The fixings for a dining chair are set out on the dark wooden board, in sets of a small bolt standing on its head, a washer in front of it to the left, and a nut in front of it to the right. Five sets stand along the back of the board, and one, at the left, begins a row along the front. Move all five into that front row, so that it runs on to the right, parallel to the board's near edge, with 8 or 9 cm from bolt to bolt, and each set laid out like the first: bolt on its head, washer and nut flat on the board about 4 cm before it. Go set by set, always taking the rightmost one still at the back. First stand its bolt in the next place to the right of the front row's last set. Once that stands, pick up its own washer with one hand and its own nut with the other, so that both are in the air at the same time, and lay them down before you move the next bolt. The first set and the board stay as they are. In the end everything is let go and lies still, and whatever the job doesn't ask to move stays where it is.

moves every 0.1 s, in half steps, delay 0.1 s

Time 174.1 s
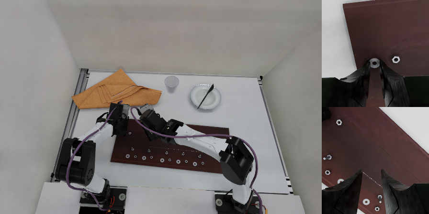C559 R488726351463578550580500560031 L449745359507590543599499486019

R465506512502488500500 L465414484504490500490
R449496516504484504500 L461420480504490500490
R427494523504478506500 L450428468500488500490
R415496524504474506500 L448428468502486500490
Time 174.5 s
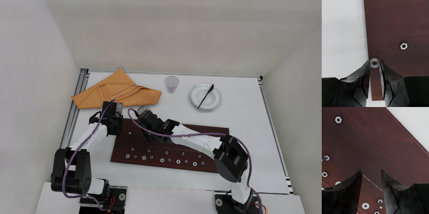C559 R484731352462580547577499564031 L442737356503590544600500493019

R411500522504472506500 L450430468502488498490
R413504518504470504500 L454432468502490498490
R417506514502468504500 L454434468502490498490
R416508512502468502500 L454436468502490498490
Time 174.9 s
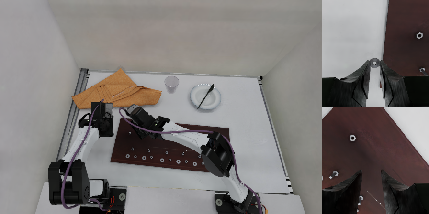C559 R472734357455579543569499572031 L433731352499590544600500502019

R422514510502470502500 L456436466502490498490
R430520505500472500500 L458436468502490498490
R452514498500478500500 L473444475502496498490
R464514496500482500500 L477448477504496498490
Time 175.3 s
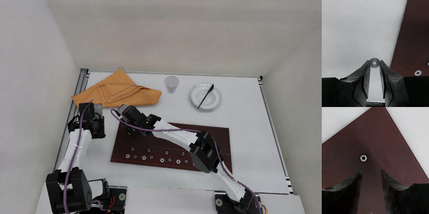C559 R461740360450578538560499580031 L425727347495590544599500511019

R474510495500486500500 L481450479504498498490
R472504499502488502500 L479450479504496498490
R474500499502490504500 L485450487
R480502497502492502500 L489452488506500498490
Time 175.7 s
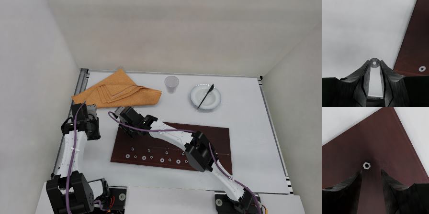C559 R460745359450579535556499583031 L421724345494590543599500514019

R482498497502494504500 L494456490506500498490
R482498497502496506500 L491456488
R480494499502496506500 L494456492506500498490
R482498499502496506500 L498458496506502498490
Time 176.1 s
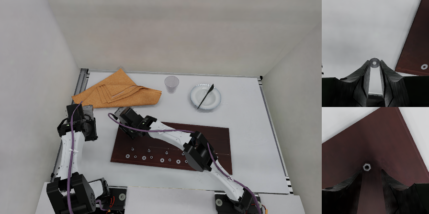C559 R459746359450579534556499583031 L419723343493590542599500516019

R486506497502496504500 L504462498506502498490
R486506497 L506464500506502500490
R488508495 L506464500506502500490
R490508494 L506464500506502500490
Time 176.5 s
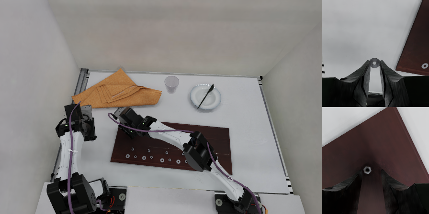C559 R458746360449578535556499583031 L419722343493590542599500516019

R492506492 L506468502506502500490
R492506492 L506480500
R492506492 L506496498
R492502492 L504504498
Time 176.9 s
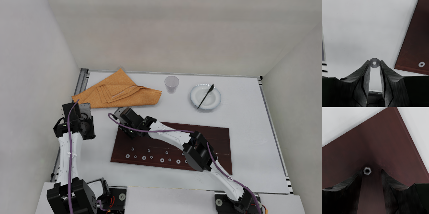C559 R458747360449578535556499583031 L419718343493589545599499516019

R492502492 L502504500
R494502494
R498502496
hold
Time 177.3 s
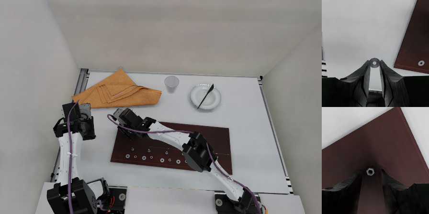C559 R457747359448578534554499584031 L419718343494589545599499516019

hold
hold
R502502502500500500474
R502504502500500500474
R502504502500500498482
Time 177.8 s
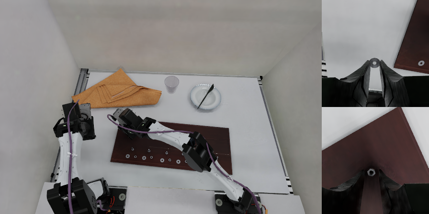C559 R457747359447578534554499584012 L419718343494589545599499516019

R504504502498500498494
R502480500498500498494
R502458500498500498494
R502428500
R500400502
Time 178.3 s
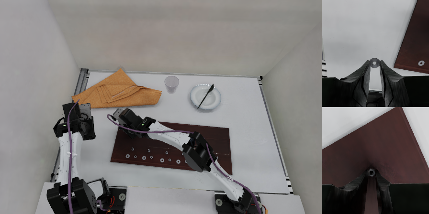C559 R457746358449579533554500584012 L419718343494589544599499516019

R500390502
R514418499500504502490
R532456492498506498490
R557480487496512494490
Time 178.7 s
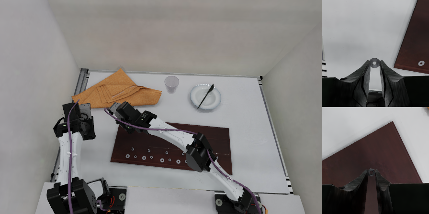C559 R457737359448578534554500584012 L419718343494589545599499516019

R570456491498516500490
R572414501504522510490 L512502497500504500490
R569384511511526520490 L522504495500506500490
R573382523513532521490 L544506490500512500490
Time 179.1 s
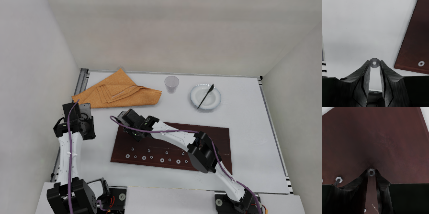C559 R469742351456585528556501583012 L420718343494589545599499514019

R581396528511534518490 L559510485500516500490
R585416526509536514490 L575510478500518500490
R589430520506534510490 L581510476500516500490
R593436514506534510490 L583510476500516500490
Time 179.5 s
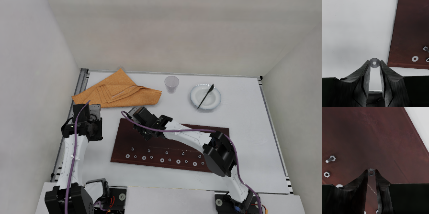C559 R482736351458584534565502576012 L432719342501589546600499499019

R593434514508534510490 L583514474498514500490
R593430516508534510490 L581514474498512500490
R593430518508534510490 L579514474498512502490
R593434516508534510490 L577514476500512502490
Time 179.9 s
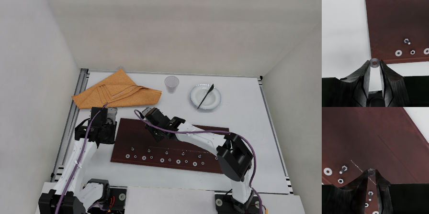C559 R496733349463585537574503568012 L447721339509589544599498484019

R597440511506534508490 L575514480500510502490
R599444509506534506490 L575514480502510500490
R599446509506534506490 L575514482502510502490
R602450505504534504490 L577518484500510502490
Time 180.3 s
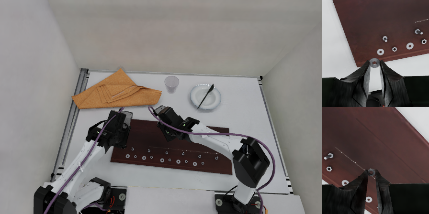C559 R510729349466585541581504558012 L461722336515589543595499470019

R606454501504534502490 L577520486498510502490
R606458499502532500490 L578518488500510502490
R608462495502532498490 L578510492502510500490
R610464495500532498490 L582502494506512500490
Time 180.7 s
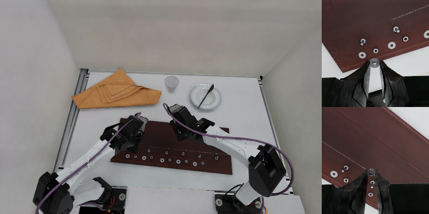C559 R523726348471585544588505548012 L474726331518591538591499458019

R612466491500532498490 L586496500508512498490
R612466491500532498490 L590492504510514496490
R611468487500530498490 L592490504508514496490
R609470485498530496490 L592492504508514496490
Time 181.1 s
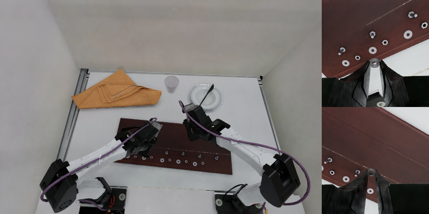C559 R538723347477586546593505536012 L487728329523591535584500446019

R609472483498530496490 L594492502508514496490
R607474483496528496490 L594494500508516496490
R607478479496526496490 L594494500508516496490
R605478477494524496490 L596492499508516496490
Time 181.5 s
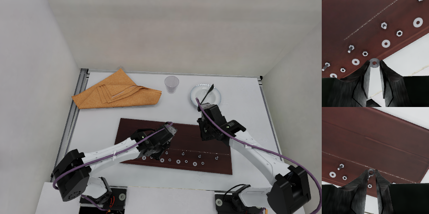C559 R553720346485586548597505522012 L502730326527591532577500436019

R603478473494522496490 L596492499506518496490
R601478473494522498490 L596492499506518496490
R601480471494522498490 L596494497506520496490
R601482469494520496490 L596496493506522496490
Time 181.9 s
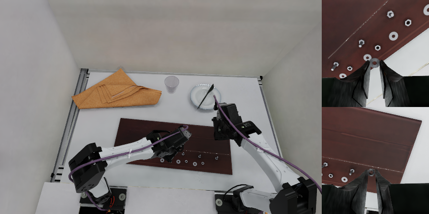C559 R569718345492587548599504509012 L516731325531590530570500428019

R599482469494518496490 L596496489504526496490
R597482469494518496490 L598496489504526496490
R595482469494518496490 L598496489504526496490
R593480470494518498490 L598496489504526496490
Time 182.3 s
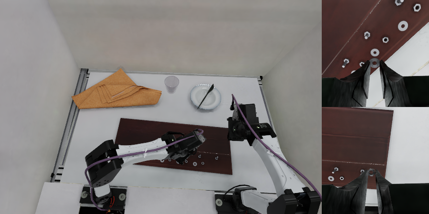C559 R584717343499589546600503497012 L530733323535590526560500420019

R591476470496516498490 L595498485504528498490
R591472474496516498490 L595498485502528498490
R589466478498516498490 L593498484502528500490
R589460482500516498490 L587502482500528502490
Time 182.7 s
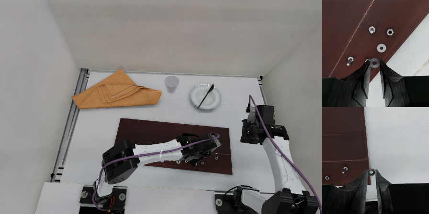C559 R599717339504591541599502485012 L547734322541589522548500413019

R589462486500516496490 L581504480500528504490
R583468486498514496490 L573508477500528506490
R569472487498512498490 L565510477500526506490
R550472490500508498490 L545508480498522506490
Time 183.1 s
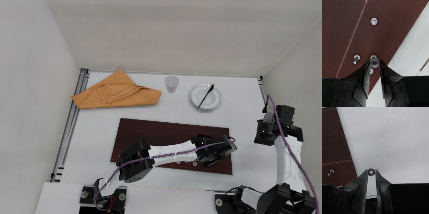C559 R612715337509592539597501475012 L562736320544588517537500407019

R536472492 L531514482498518508490
R526472495502502498490 L519516487498514508490
R524472495502504500490 L518518489498512506490
R522474497 L511516487498510506490
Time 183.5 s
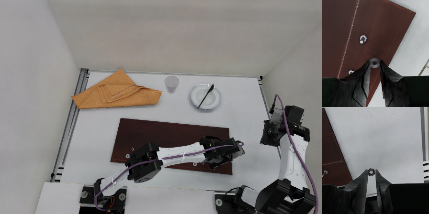C559 R617714336510592538596501472012 L568740318544589514529500404019

R516476497 L506514490498508504490
R508476498 L502510492
R506476498 L500510492
R506474498 L500514494
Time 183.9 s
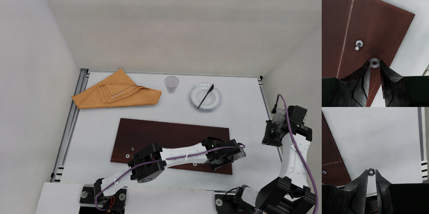C559 R618715336510592538596501472012 L568742318544589512527500404019

R506474498 L500514494
R506478500 L498518494
R502488498 L496524494
R500494496 L494524492
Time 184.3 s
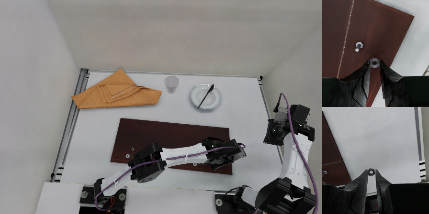C559 R619712336511592539596501471012 L569742318545589512527500404019

R498498496 L494522492
L494518494
R500496500 L496514494
R500496502 L494514492
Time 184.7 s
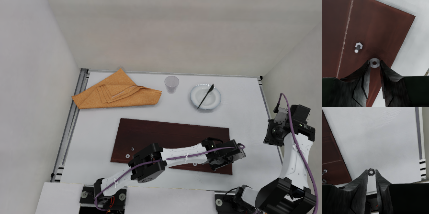C559 R619712336510592538596501471012 L569743318545589512527500404019

R500496502 L494514492
L496510494
L498504498
hold
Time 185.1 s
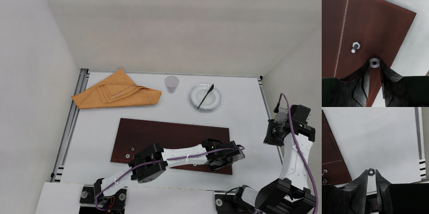C559 R619712336511592539596501471012 L568745317543590512526500404019

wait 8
L500502502
L500506502
L502506502502498500514
L502504500502500500514
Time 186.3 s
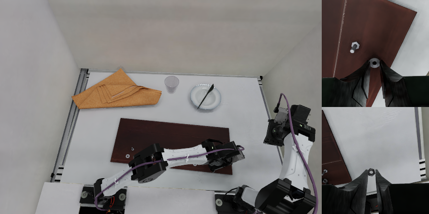C559 R619711336511592539596501471012 L568746317543590511526500404020

L504502502502498500513
hold
hold
hold
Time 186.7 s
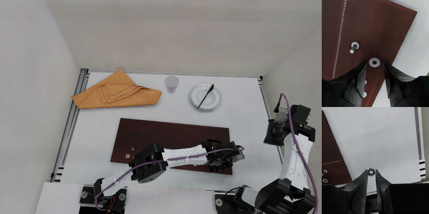C559 R619711336511591539596501471012 L568746317543590511526500404032

hold
L502482502
L502464500
L504432500
L502404500
L500414498
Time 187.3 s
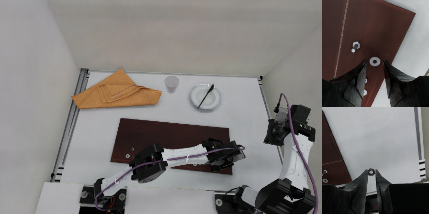C559 R619711336511591539596501471012 L570740317544589512526500404032

L480442499498496502500
L460472500498494506500
L438478505496488506500
L425464514498482504500
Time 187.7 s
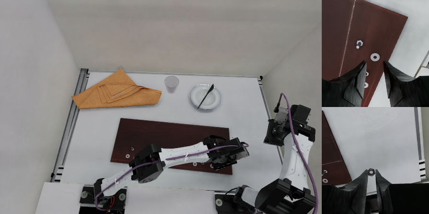C559 R619711336511591539596501471012 L567739317541591511526500404032

L421438522500476496500
L424418536503470488500
L420420544503468484500
L418430546503466486500
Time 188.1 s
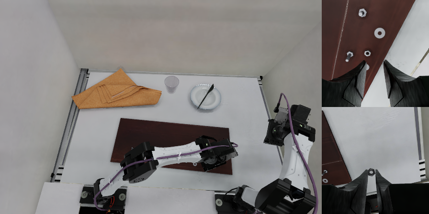C559 R619711336511591539596501471012 L553736318536592514535500406032

L418440542503466488500
L418446540504466490500
L416450536504466492500
L414450536504466492500
